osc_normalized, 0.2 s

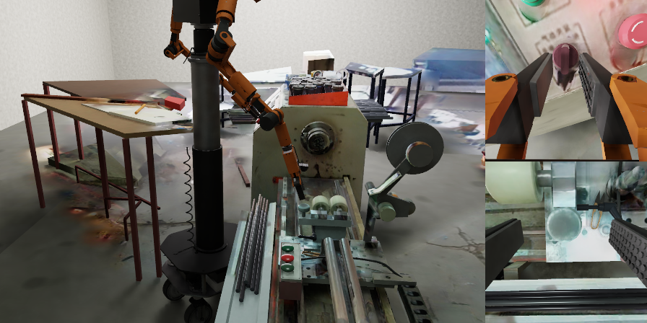R 6 -741 304, 25 -21 -94, -64 -77 1, 73. L 495 277 340, 55 -43 -71, -79 -53 -29, 25. Base. Camera -1004 -1879 988, 51 79 -34, 84 -54 0

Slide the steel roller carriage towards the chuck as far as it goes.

[0.012, -0.007, -0.067, 0.000, 0.000, 0.000, -1.00, 0.018, -0.016, -0.024, 0.000, 0.000, 0.000, 0.27, 0.000, 0.000, 0.000]
